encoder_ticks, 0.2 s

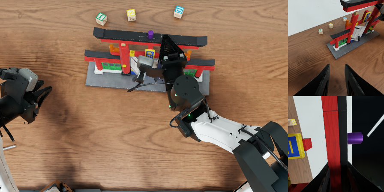R joints 36 98 42 60 24 -90, 422 -29 235, 98 20 5, -4 -2 100, 24. L joints 36 71 53 -46 57 60, 288 293 220, 70 -52 -50, -59 -80 0, 29. Camera 31 37 885, 33 -1 -94, 1 -100 1
2463,3167,2522,2734,2327,1024,24,2456,2852,2646,1522,2694,2725,29

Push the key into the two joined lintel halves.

2468,3178,2504,2747,2332,1022,11,2456,2852,2646,1522,2694,2725,29
